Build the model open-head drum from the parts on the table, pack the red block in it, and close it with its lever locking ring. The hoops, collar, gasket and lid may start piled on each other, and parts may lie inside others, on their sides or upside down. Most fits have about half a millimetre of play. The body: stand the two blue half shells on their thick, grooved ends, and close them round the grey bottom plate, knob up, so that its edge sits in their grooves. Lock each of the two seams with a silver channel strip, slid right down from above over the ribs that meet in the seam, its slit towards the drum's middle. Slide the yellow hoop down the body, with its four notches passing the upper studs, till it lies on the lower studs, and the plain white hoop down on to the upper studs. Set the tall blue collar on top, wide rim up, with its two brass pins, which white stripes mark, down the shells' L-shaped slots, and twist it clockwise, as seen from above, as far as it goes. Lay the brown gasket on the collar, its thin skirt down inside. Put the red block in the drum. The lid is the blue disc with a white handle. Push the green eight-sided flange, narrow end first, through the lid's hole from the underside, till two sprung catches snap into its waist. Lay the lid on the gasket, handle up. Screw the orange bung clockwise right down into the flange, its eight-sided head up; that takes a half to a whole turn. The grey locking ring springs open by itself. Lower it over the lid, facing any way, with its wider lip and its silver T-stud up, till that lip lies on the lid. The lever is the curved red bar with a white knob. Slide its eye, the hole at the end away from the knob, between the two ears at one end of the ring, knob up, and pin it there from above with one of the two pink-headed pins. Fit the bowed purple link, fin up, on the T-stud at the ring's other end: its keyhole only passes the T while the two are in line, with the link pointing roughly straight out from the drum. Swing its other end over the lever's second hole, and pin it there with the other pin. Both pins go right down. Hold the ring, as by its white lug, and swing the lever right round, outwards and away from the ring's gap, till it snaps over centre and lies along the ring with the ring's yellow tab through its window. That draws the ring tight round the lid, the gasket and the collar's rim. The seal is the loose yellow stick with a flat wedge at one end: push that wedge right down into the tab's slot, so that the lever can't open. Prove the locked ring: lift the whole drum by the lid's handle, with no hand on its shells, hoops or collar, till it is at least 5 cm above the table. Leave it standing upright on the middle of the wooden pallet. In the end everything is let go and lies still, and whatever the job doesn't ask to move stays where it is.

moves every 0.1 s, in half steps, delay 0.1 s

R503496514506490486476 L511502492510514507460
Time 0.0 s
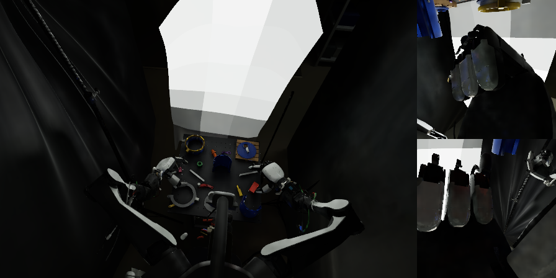C555 R568767376413550496526539412094 L477761380593538500497508600094

R500490528512482475476 L523504486521528516460
R500488545520476461483 L533508479534542523460
R499488554523474452493 L536508476541548524468
R499490557526476447500 L533508476544550524479
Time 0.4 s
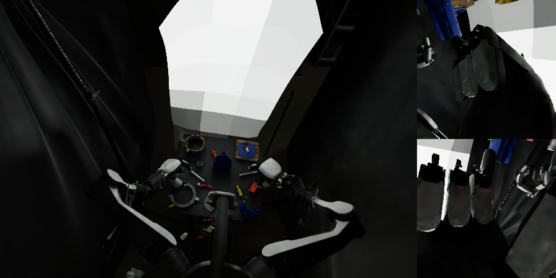C555 R568767381427568490546538420073 L482763375586550487519494598052

R499490559529480447500 L533508476546550524490
R490490552530482451500 L530506479548548523500
R478492544529482455500 L527506479548548520500
R476494529523486466500 L526506480551548517500
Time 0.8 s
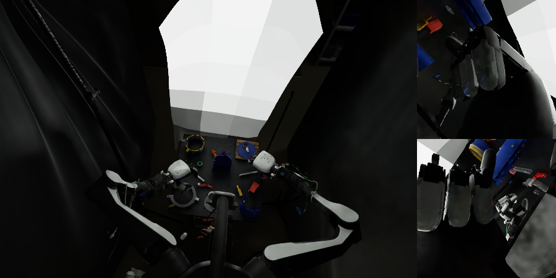C555 R571766391459591499569530434072 L488765370569570479554471579037

R473496518519488476500 L524506482552546516500
R477500505507492490500 L526504480552546513500
R483502497 L524502479551546512500
R489500497 L524502482552546510500
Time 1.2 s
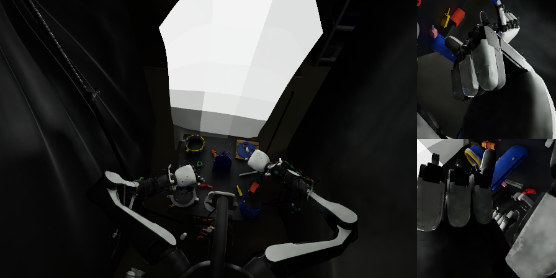C555 R569765395473596506577526441072 L492767366553584487579457543037

R490500498 L523502483554546509500
R490500498 L523502480554546506500
R489500497 L524500479554546503500
R492500497 L524500476555546502500
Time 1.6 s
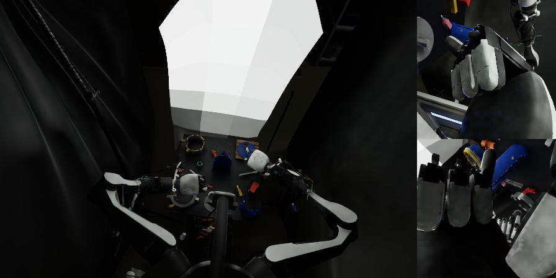C555 R568765395473596506577526442072 L496767362545589505589455498037

R494500497 L524502476554546501500
R496500499 L523502472552548499500
L523504472552548496500
L522506471552548496500
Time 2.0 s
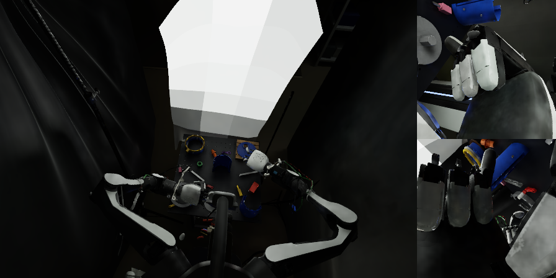C555 R568765395472596505577526442072 L501768357549584524582466453037

L523508469551548495500
L526514469550550493500
L527520468550550493500
L530538476537540495500
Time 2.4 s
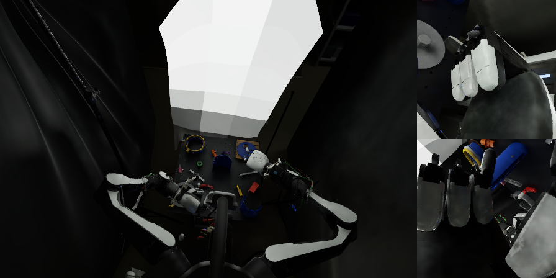C555 R567765395472596505577526442072 L505770351561571534559488420037

L533550482524530496500
L527548496510514499500
L523538500
L511520500
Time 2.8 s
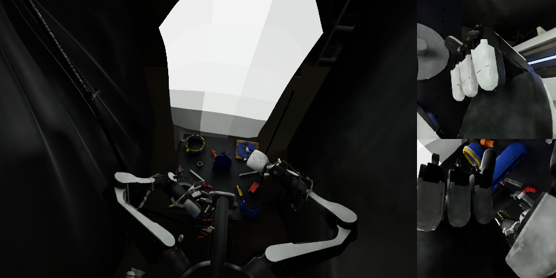C555 R567765395472596505577526442072 L510778349569565533544500410037

L504508499
hold
hold
hold
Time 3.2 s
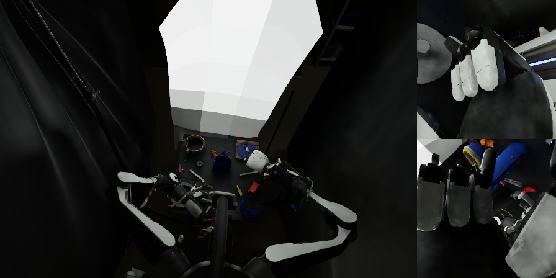C555 R567765395472596505577526442072 L511780349568565534544500410037

L500506506500498497500
L503514511
L506522511
L510522507
L511518503
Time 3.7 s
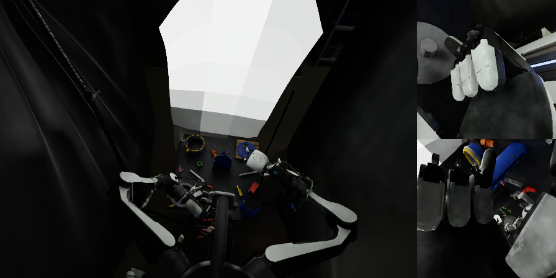C555 R567765395472596505577526442072 L512782351569564535545500411037

L510514502
L506508500
hold
hold
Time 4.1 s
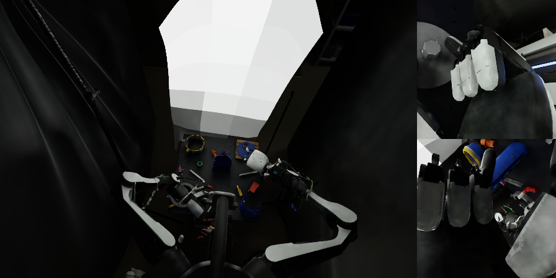C555 R567765395472596505577526442072 L513784351569564534545500411037

hold
hold
L500500500500498500465
L500500500500498500465
L499500499500500500478
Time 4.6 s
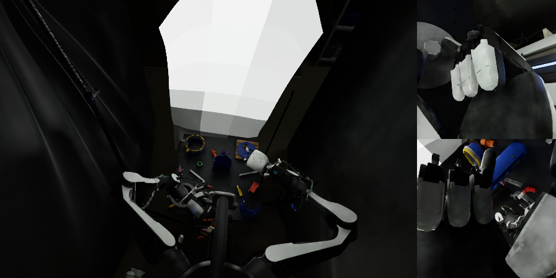C555 R567765395472596505577526442072 L513784352569564534545499411021

L497500500500500503489
L500500500500500500489
L500500500500500500489
hold
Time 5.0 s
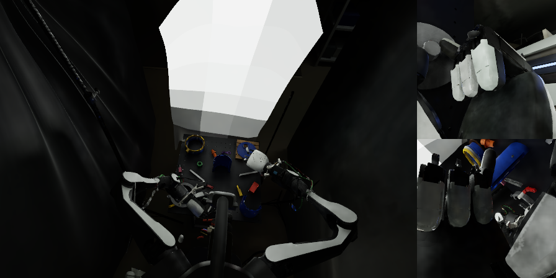C555 R567765395472596505577526442072 L513784352569564534545499411016

hold
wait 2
L500474500
L501448499
L503432506499480490490
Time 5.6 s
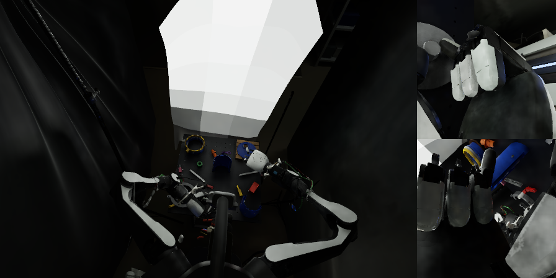C555 R567765395472596505577526442072 L513783352567565534546500411016

L504432510495460483490
L501460521493442484490
L501482533496434487490
L501498544496430493490
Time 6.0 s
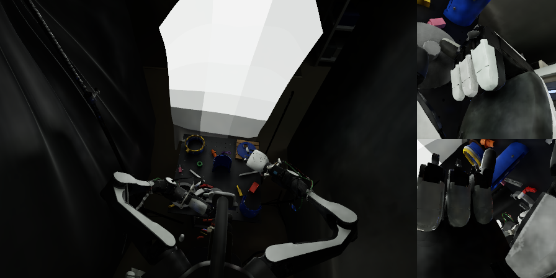C555 R567765395472596505577526442072 L514771357562558553569491428016

L507504544496432499490
L521504550494436506490
L536500551490442507490
L556508566489458508490
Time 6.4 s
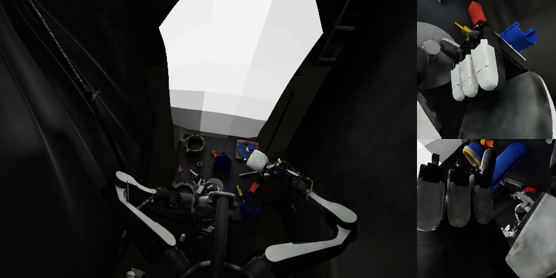C555 R567765395472596505577526442072 L514772370529558576595493470016

L569522581486468511490
L552538570493482510490
L528552551496492507490
L512546533
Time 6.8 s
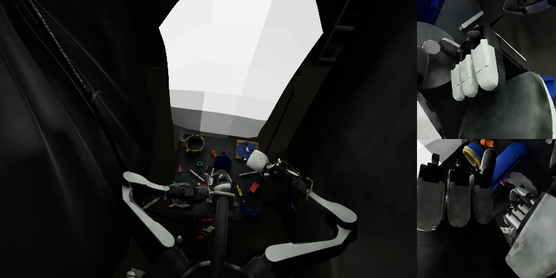C555 R567765395472596505577526442072 L524775383511564576599496489016

L507536524
L505520517
L504512513
L504504507
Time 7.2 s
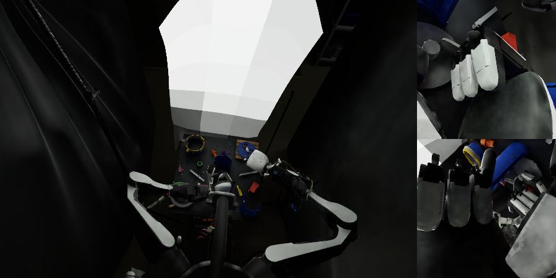C555 R567765395472596505577526442072 L524783387508565575599499490016

L503500503
hold
hold
hold
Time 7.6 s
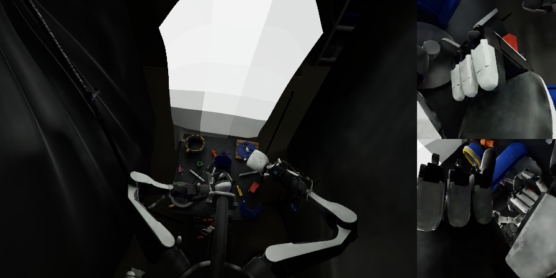C555 R567765395472596505577526442072 L525783388509565576599499490016

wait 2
L500500506504500499490
L501500513507500499490
L503498520
L504496521
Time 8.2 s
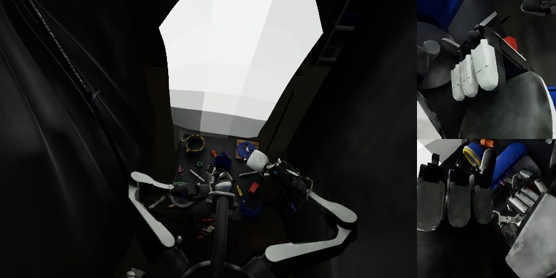C555 R567765395472596505577526442072 L525782389509563577599498490016

L501496516
L503496514
L501502513
L501502516
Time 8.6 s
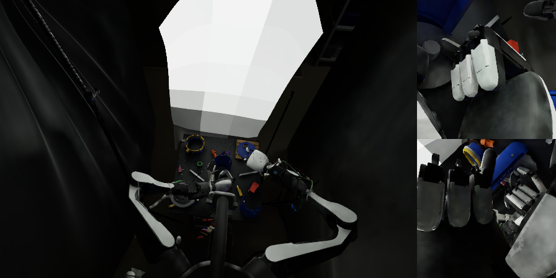C555 R567765395472596505577526442072 L525782392509562578599498490016

L501500518
L501498518
L501498518
L500498511
